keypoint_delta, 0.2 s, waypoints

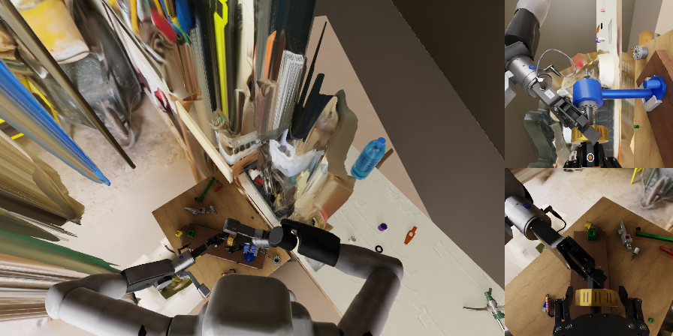R -70 1104 289, -67 72 19, 27 0 96, 70. L -94 1104 294, 84 1 54, 0 100 -1, 24. Camera 1202, 1 88 47, 100 -1 0

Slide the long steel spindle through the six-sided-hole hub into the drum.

R508492498499500495501500503 L500500500500476500500524500
